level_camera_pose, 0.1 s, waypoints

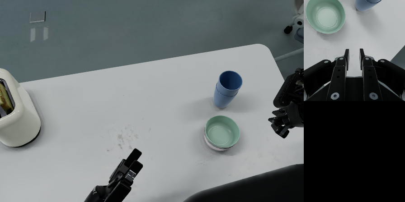R 350 714 332, -10 94 33, 56 -22 80, 22. L -28 604 185, 60 -42 68, -7 82 57, 87. Camera 914, 0 88 47, 100 0 0
R588679333490594533556478580022 L493651296560458568493582557087

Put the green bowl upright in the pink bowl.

done
